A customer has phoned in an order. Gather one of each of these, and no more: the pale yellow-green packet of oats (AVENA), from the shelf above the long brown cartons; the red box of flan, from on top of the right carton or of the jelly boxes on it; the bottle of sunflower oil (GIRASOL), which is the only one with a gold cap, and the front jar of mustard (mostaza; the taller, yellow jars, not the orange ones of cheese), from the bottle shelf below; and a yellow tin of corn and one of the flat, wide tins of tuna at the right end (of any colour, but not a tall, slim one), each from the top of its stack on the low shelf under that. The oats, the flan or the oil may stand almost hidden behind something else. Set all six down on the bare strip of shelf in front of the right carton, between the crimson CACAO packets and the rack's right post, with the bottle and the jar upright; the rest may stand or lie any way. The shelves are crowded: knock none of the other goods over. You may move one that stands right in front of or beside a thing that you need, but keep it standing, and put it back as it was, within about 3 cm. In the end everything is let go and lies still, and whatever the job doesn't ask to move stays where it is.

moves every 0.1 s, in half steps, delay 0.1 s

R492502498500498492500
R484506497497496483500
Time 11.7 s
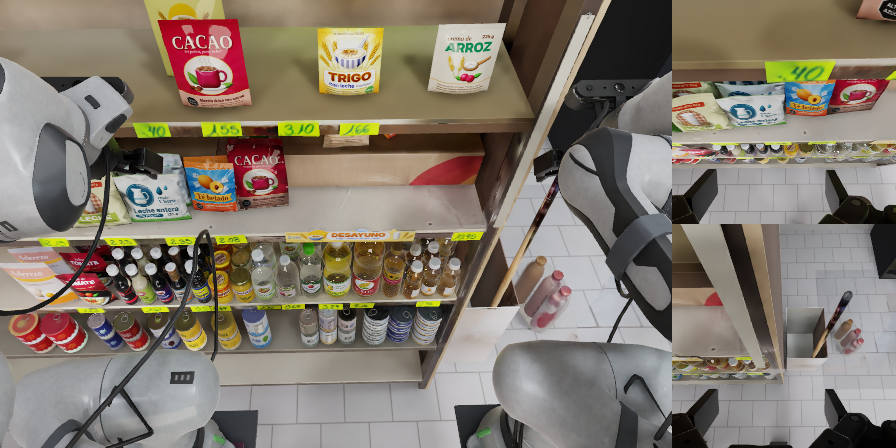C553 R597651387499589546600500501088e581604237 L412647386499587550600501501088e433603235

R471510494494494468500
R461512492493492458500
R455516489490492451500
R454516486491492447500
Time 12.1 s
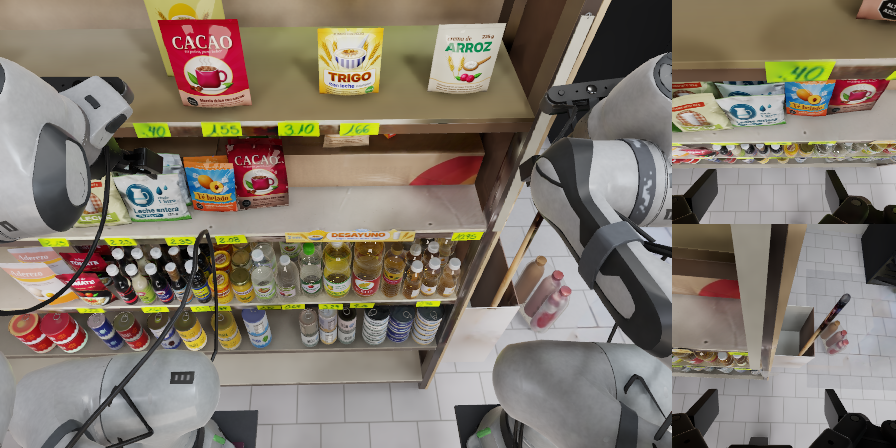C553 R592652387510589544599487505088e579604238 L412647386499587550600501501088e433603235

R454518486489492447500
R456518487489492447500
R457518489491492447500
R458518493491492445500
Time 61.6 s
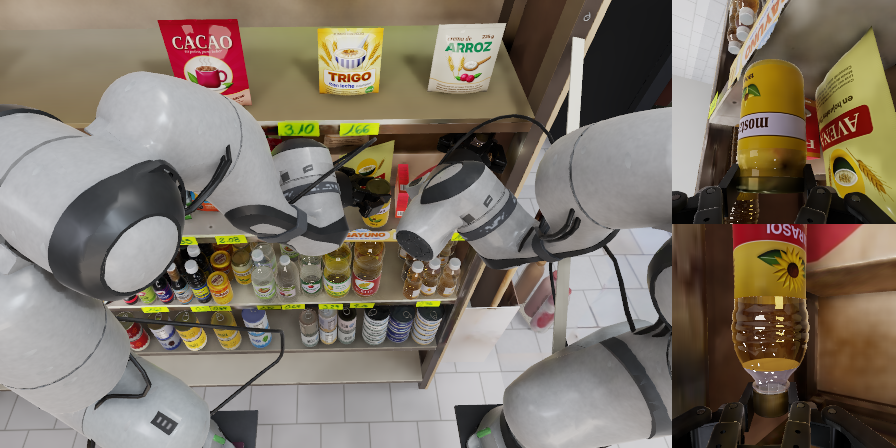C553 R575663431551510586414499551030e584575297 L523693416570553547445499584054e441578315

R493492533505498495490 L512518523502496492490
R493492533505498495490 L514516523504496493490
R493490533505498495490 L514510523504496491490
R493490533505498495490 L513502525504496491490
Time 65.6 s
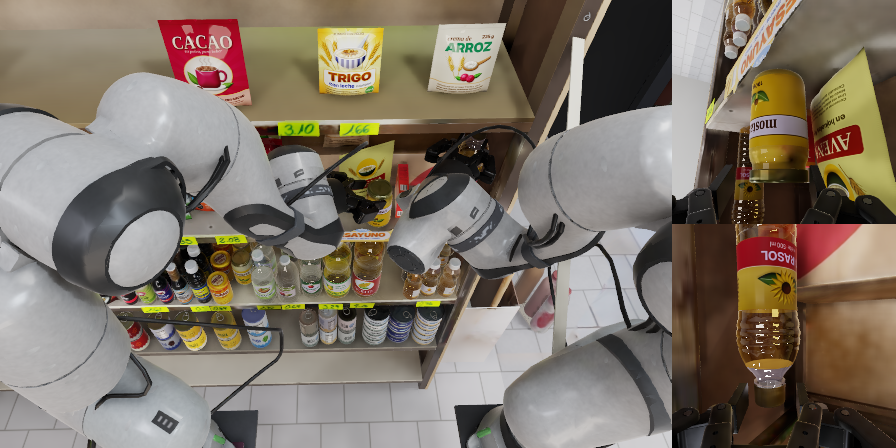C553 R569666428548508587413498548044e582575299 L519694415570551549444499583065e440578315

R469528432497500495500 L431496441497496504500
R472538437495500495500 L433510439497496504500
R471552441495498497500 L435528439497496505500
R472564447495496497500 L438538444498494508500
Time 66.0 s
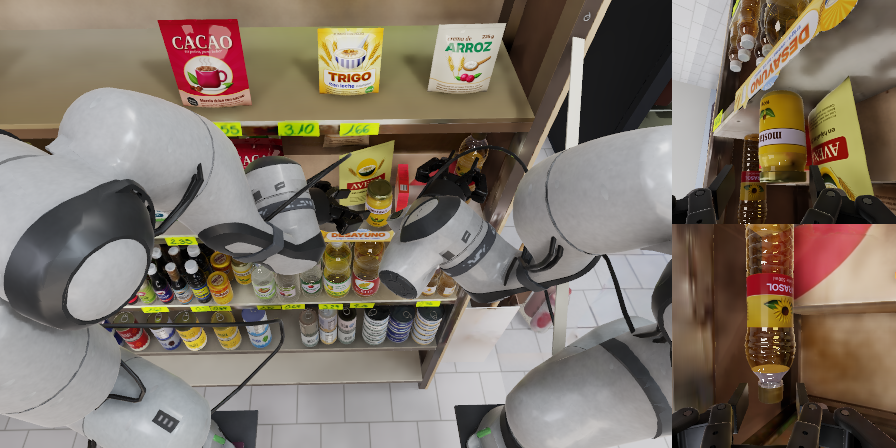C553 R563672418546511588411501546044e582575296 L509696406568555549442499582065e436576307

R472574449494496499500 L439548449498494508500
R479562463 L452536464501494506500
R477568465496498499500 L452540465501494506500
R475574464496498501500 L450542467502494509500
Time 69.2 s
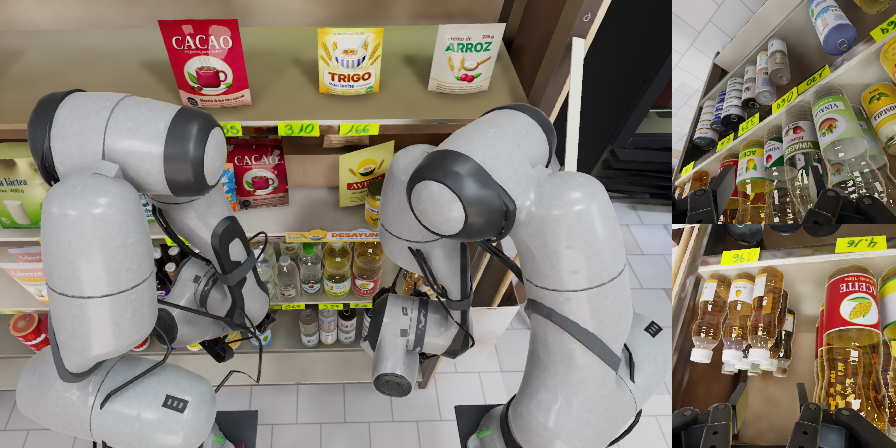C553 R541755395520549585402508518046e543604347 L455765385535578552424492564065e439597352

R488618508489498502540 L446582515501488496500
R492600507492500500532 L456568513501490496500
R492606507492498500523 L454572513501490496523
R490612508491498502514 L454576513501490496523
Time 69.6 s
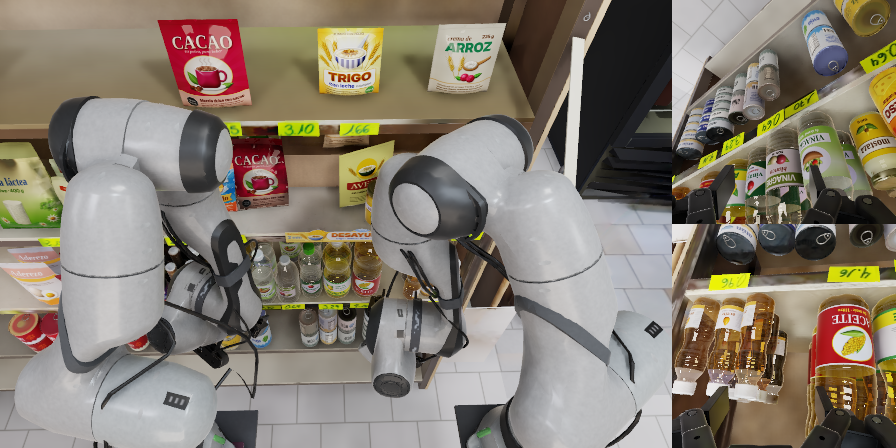C553 R539768396517553583401508515084e539614354 L447776386531579553420492559067e437608361

R490622510491496504505 L448582516503488495521
R494604507493498503500 L458568514503490495512e461576549
R496608507493498503500 L457574511501488494500e455580548
R496614507493498503500 L454576513502488492500
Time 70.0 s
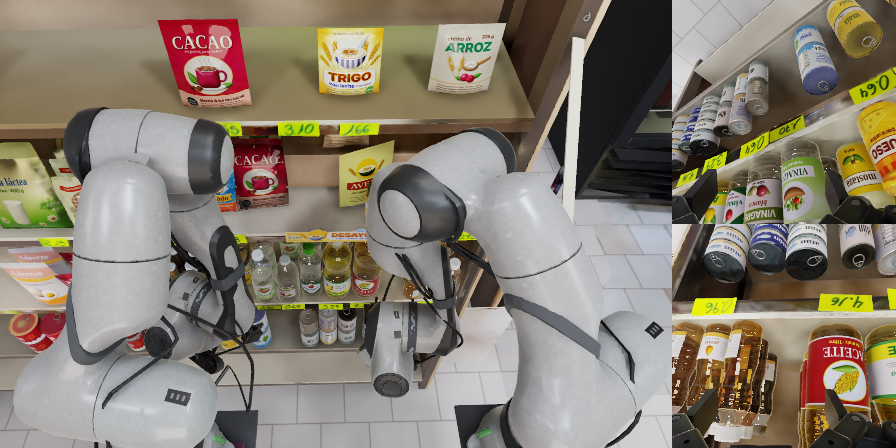C553 R537779397513556581401507511089e537623358 L440786387528579554416493554088e434617368

R494622509491496502500 L454582517504486493500
R498604508494498501500 L467566513504490491500
R498608510493498503500 L464570515504490491500
R498614510493498503500 L462574517504488491500
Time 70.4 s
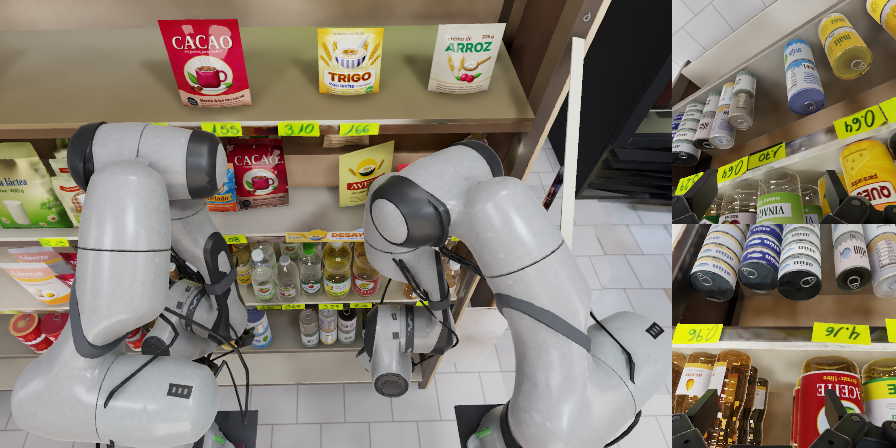C553 R535790398511559580401506509089e536632362 L434794388525579556413493549088e430626373

R496624511493496505500 L455580521502484490500e440588524
R500606508493498503500 L464566517502486490500e441572518
R502610511493498503500 L461568520502484488500
R501614513493496503500 L463570523505482487500
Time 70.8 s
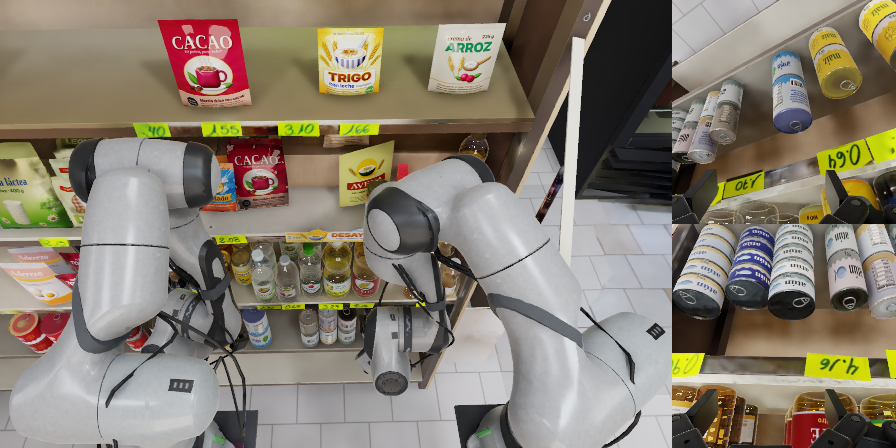C553 R533802401507562578400505506089e536643365 L426805389521579557410494542088e424638376

R499622516495494503500 L461578529505482487500
R502606511495496503500 L473564523505484487500
R503610513495498503500 L472568525505484487500e439574499
R501612515495496503500 L468572528505480487500e433576496
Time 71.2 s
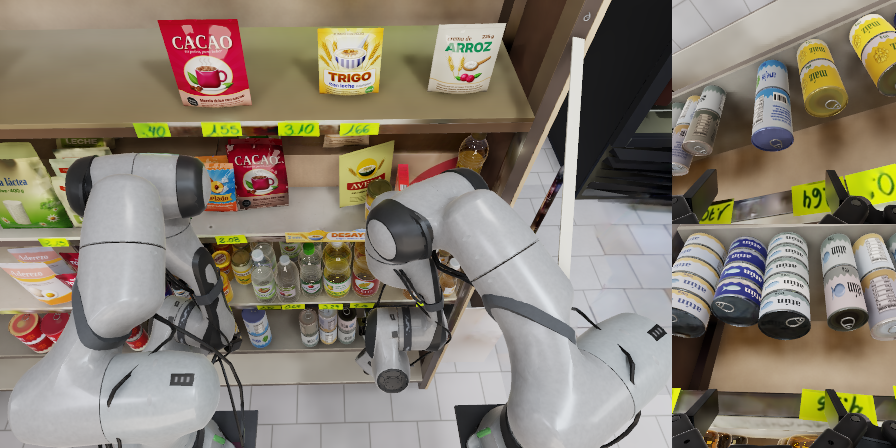C553 R532813404504564576400503502089e537653367 L420815392518578559407495536088e417647377

R500618520495496505500e499610496 L460578535505478487500
R503602513495496503500e494594491 L465564530504482489500
R505590507 L465564530504482489500
R504578503 L471562531502482490500e444564484
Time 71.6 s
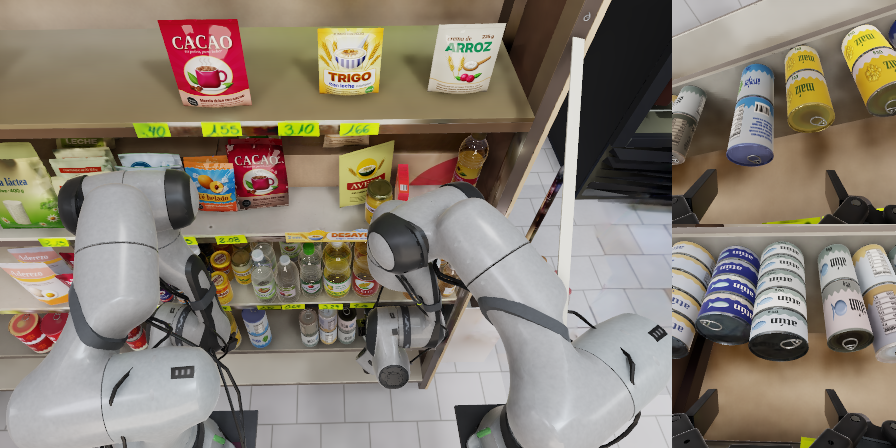C553 R532824408501566575400502500089e538661368 L413824395515577563404496528088e410656376

R500570498499498504500 L475558532502482490500e442560482
R500564498 L475554530502482490500
R503558495e480556477 L474546525504484493500
R506548491e476546477 L477540522503486495500
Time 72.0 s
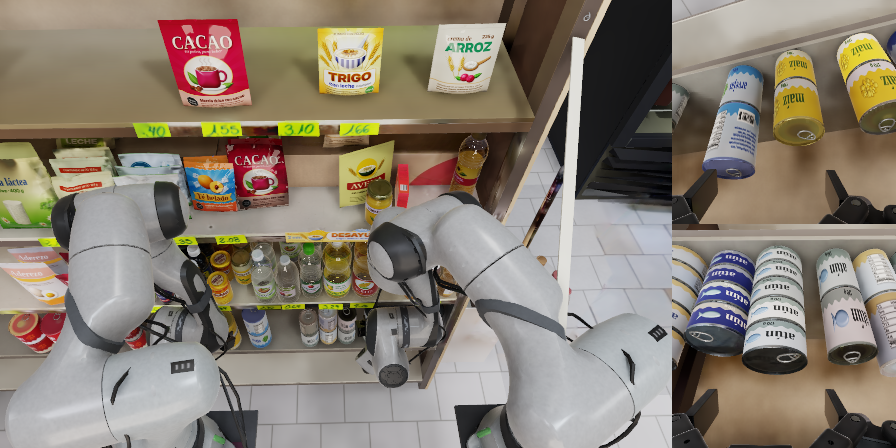C553 R531828410500566575400501499089e538666367 L410830398512576564402498522088e406663375

R504540489 L484534519501490494500e455536480
R503534486 L488528518501490494500e455530480
R505530485 L488524518501490494500
R507530485 L487520516503492496500
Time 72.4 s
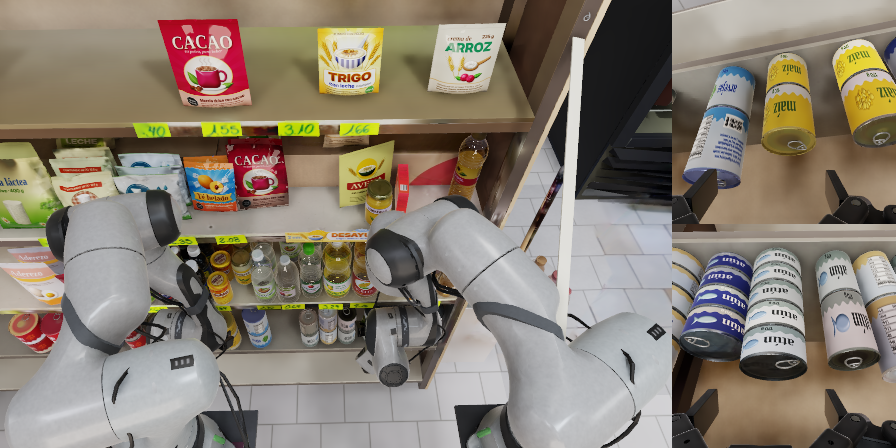C553 R530830411499567575400500499089e537668366 L407834401510575565401499516088e401667373

R510528484e473528474 L487520514503494496500
R509526486e473526474 L491520512e459524479
R504518491 L496516509e463518482
R499510496 L498510510
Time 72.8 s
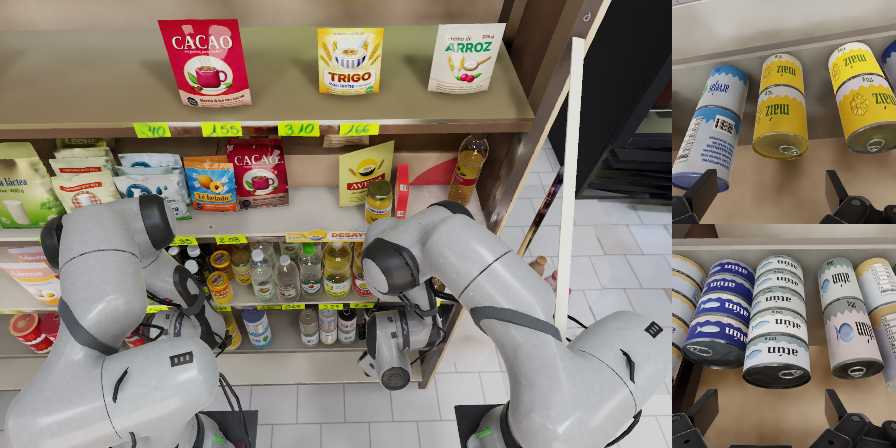C553 R532833409499567574400500499089e535670364 L406836401509575565401499514088e399669372

L496506507
R503498505 L499502506
R507494506 L503502505
R506496501 L505502505
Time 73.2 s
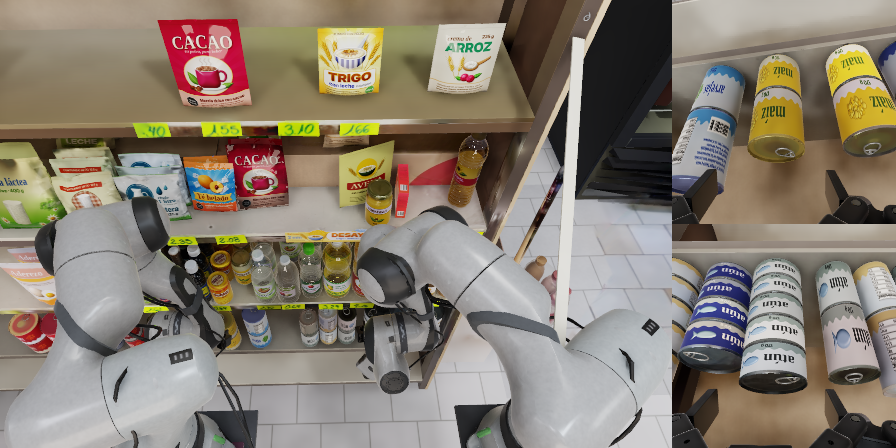C553 R531834409499566575400500499089e533672362 L405837402508575566401499513088e396671371

R504496499 L503502505
R502496498
R502496498
R502496498
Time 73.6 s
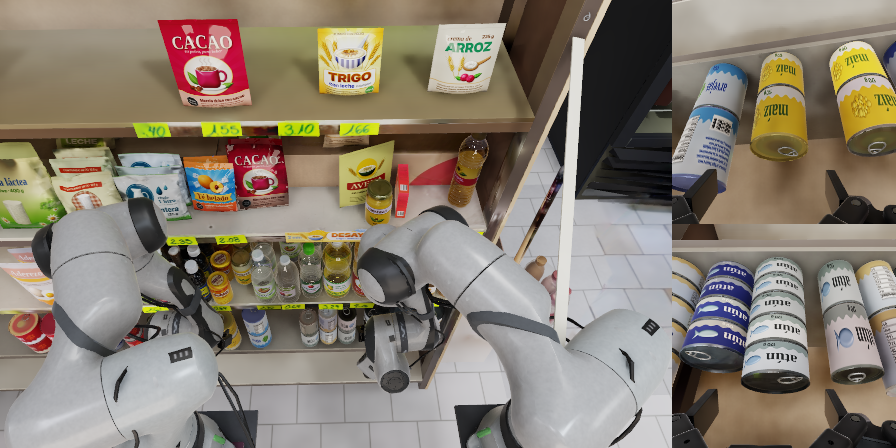C553 R532834409499566575400500499089e533672362 L405837403509574566401500513088e395671370

R500496498
R498496498
R498496498
R496494497
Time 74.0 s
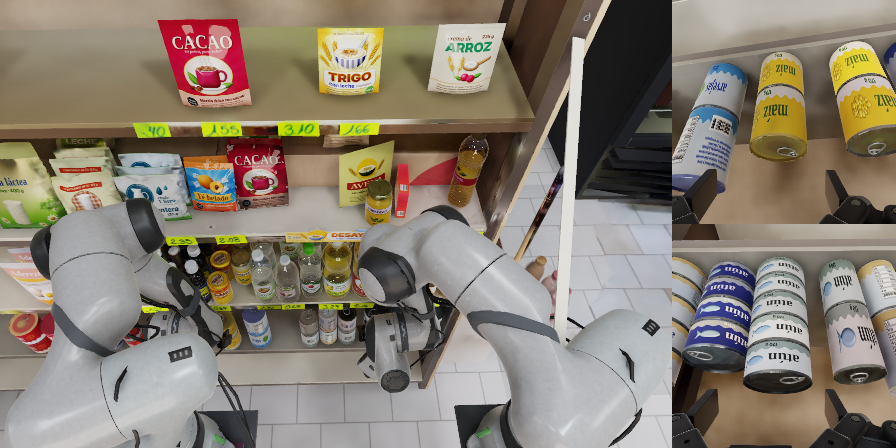C553 R532834409500566575400500499089e534672363 L406838403509574566401501513088e395671370

R496494497
R498496498
R500496498
hold
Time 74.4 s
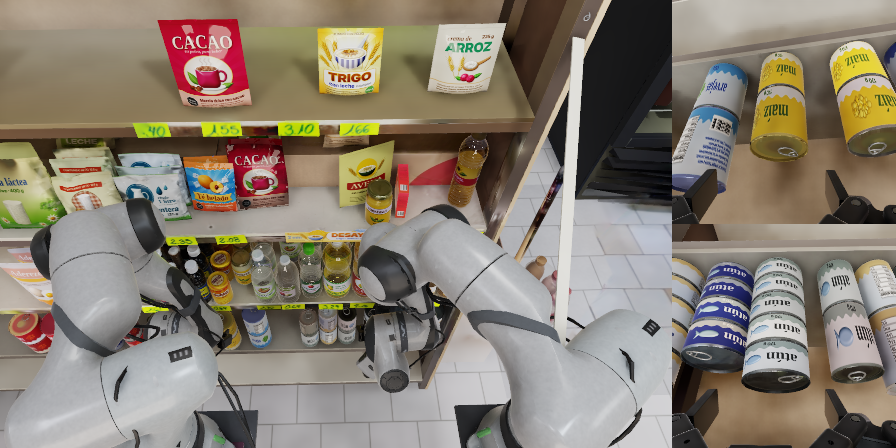C553 R532834409499567575400499500089e534672363 L406838403509574566401501513088e395671370

hold
hold
hold
hold
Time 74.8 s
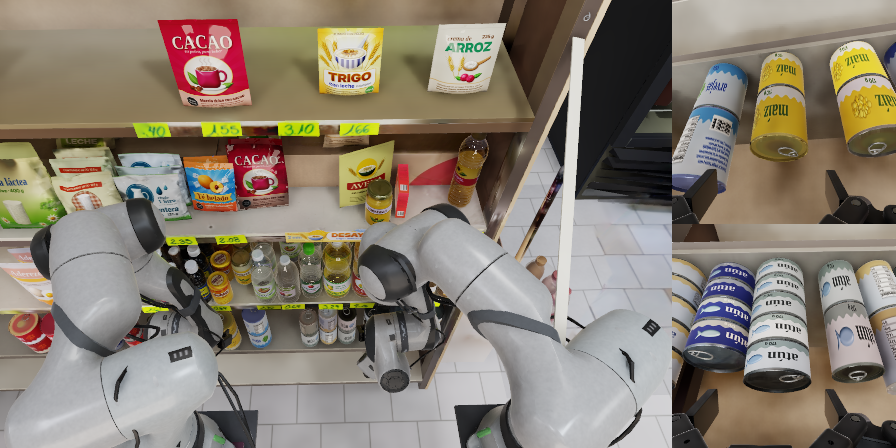C553 R532834409500567575400500500089e534672363 L406838403509574566401500513088e395672370

R498512518 L501516515
R497524534 L502532531
R497538553 L504554550
R497554563 L508570561e513576484
R500560557 L507570555e510576482
R500560547 L505564546
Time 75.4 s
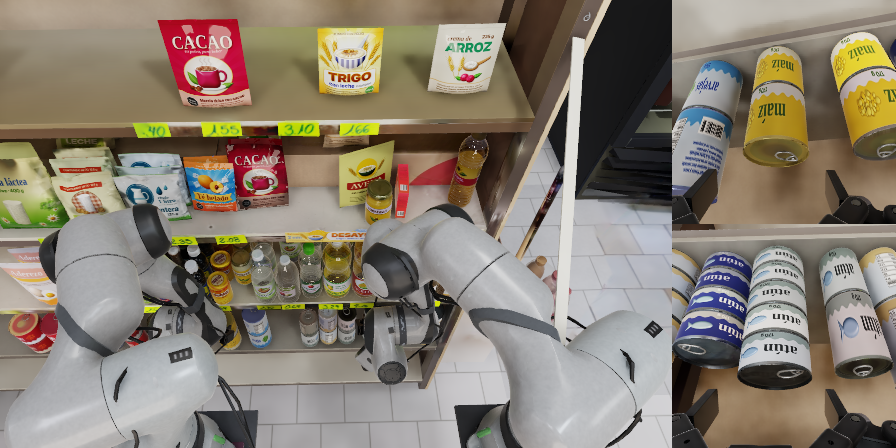C553 R531835415500566575400500501089e536673364 L406843409510575566401499515088e397676369

R499558535e509564486 L501552535
R496552528498494500500e506560483 L498544528
R492550527498494500500 L499538524
R492546527500494500500 L501534525e499542484
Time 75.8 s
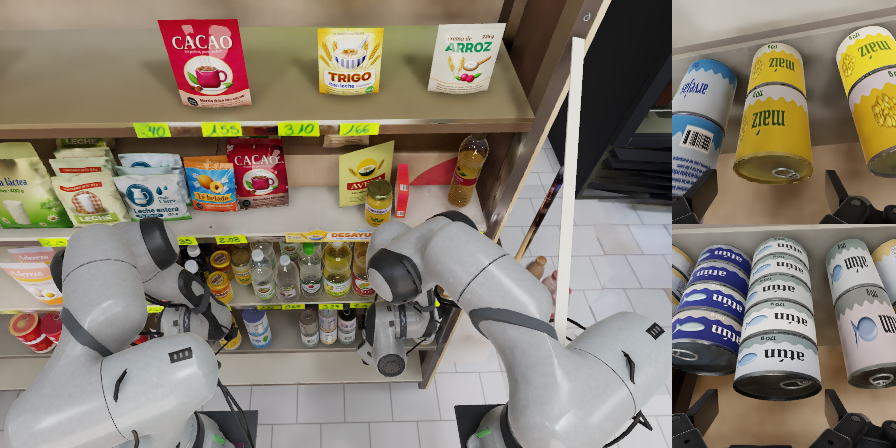C553 R532839420501567574400500501089e539678365 L406849414509575566401499515088e398684368

R490546527500494500500 L503532525e499540484
R493546525 L503530525
R494542517 L500522518501494496500
R498536512 L498516512501494496500
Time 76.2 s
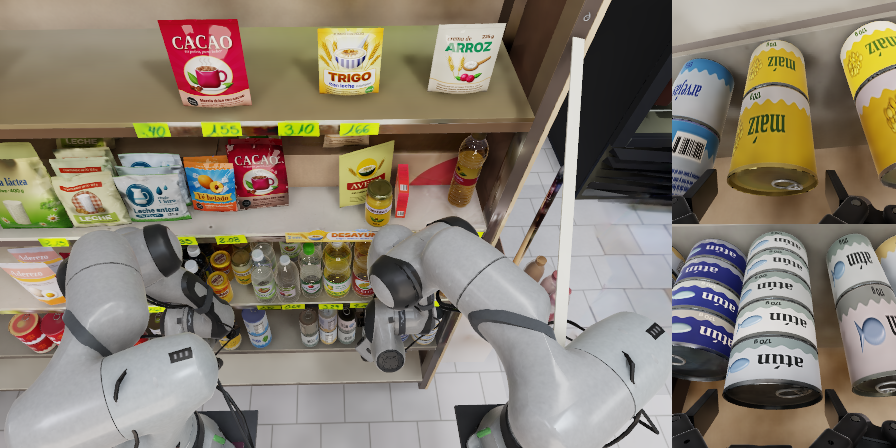C553 R532842424500567574400500501089e540682364 L407853417509575566401498516088e399688366

R499530506 L497512505501494496500
R497526504 L497508505501496496500
R498522502 L497506504501496496500
R495518503 L497504504501496496500
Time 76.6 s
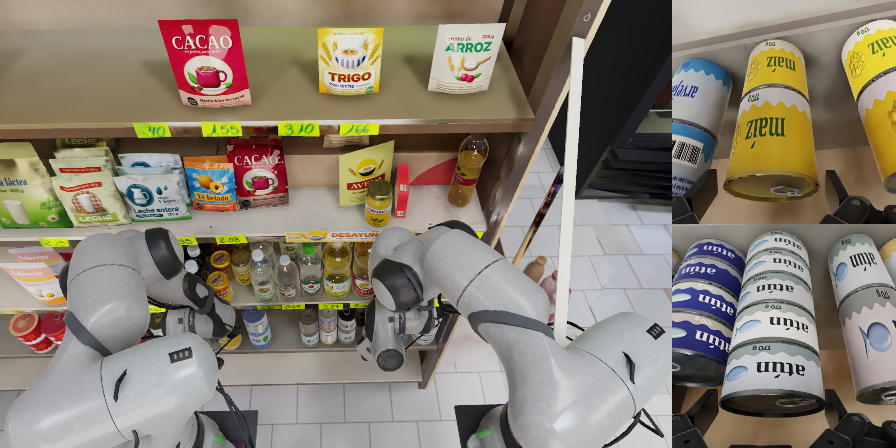C553 R532844424500567574400500500089e541685364 L407854417509575566401498515088e399689366

R495512503 L497504504501496496500
R494506501
R496502501502498500460 L500502500500498498460
R496498499502498500460 L500500500500498498460
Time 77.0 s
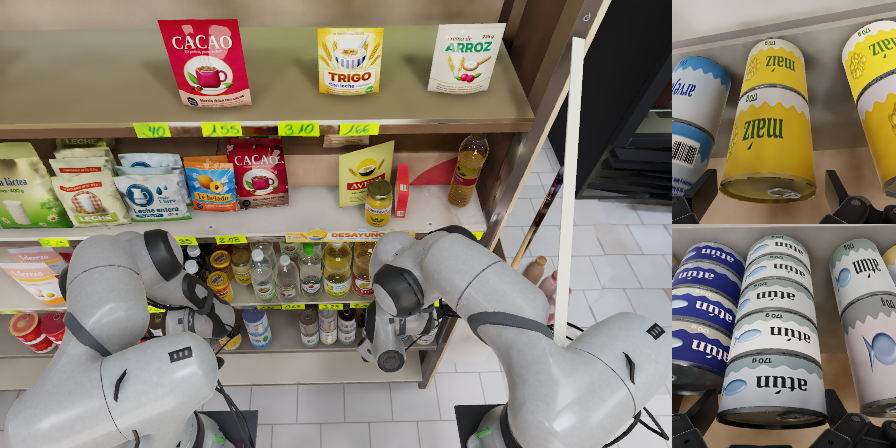C553 R532847425499567574400500499088e541687363 L407854418509574566401499514087e399690365

R496496499500498500460 L502500500500500498460
R498496500500500500460 L502498500500500500460
R498496500500500500460 L502498500500500500460
R498496500500500500460 L502498500500500500460
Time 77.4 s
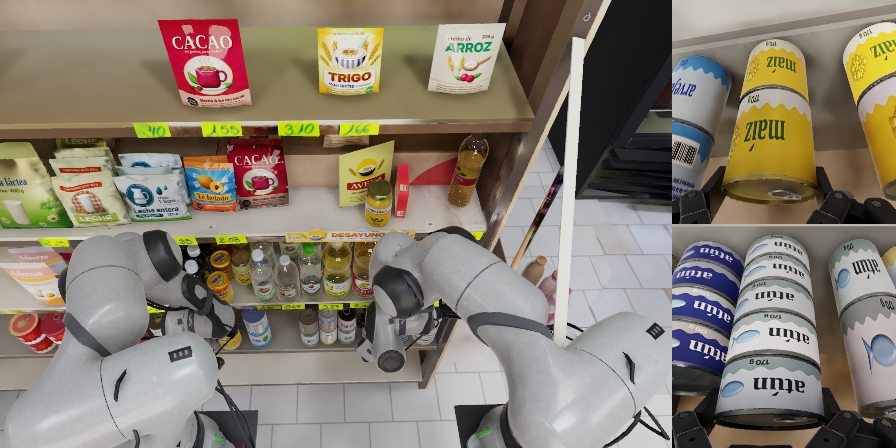C553 R531847425499567574400500499082e541687363 L407855418509574566401500513073e399690365

R498496500 L502498500500500500460
R500496500
R500496500
R502496500
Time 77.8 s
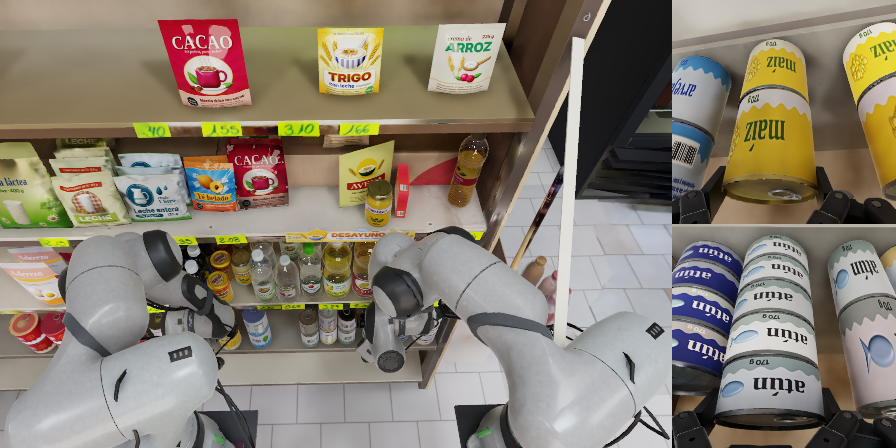C553 R531847425499567574400500498082e541687362 L407854418509574566401500513073e398690365

R502496500
R502496500
R502496500
R502488500 L500488500
R502482500 L500478500
R502476500 L500468500
R502468498 L500460500
R500472498 L498460502
R501476496 L493464503
R501482496 L491470502
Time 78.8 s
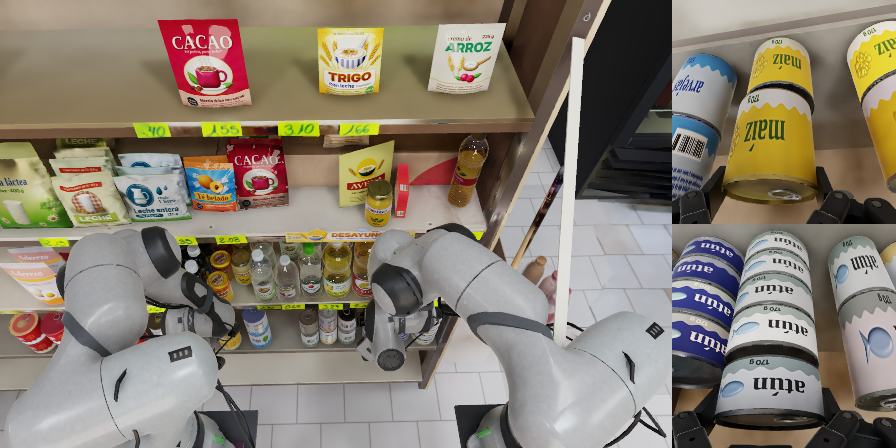C553 R531845425499567574400501498082e540685363 L408852418510575566401501514073e398688366

R503486496 L491476502
R503488496 L491480502
R502488498 L491482502
R500488498 L491486502
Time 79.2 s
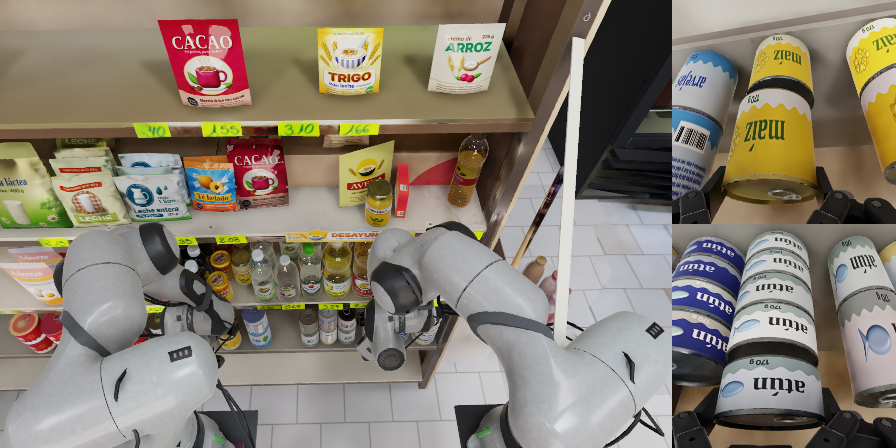C553 R531844425499568574400501498082e540684363 L408850418510575565401501514073e398686366

R500490500 L493492503
R500492500 L496496501
R500496502
hold
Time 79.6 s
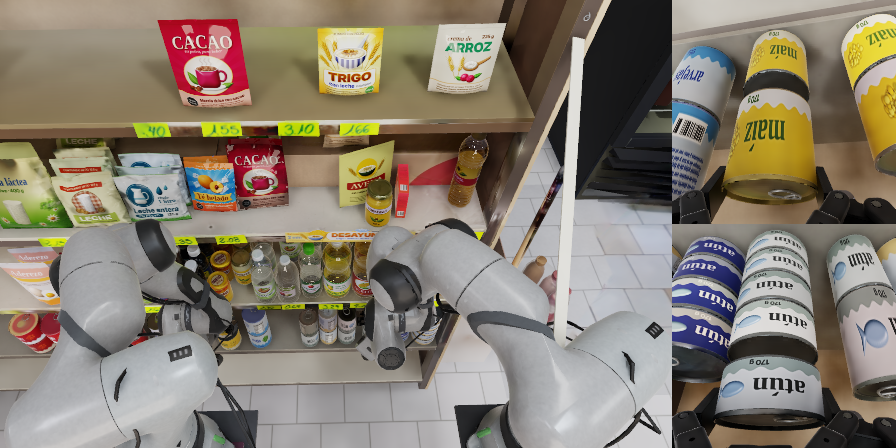C553 R531843424499568574400500499082e539683363 L407849418509575566401501513073e397685367

hold
L500504502
L500504502
L500504502
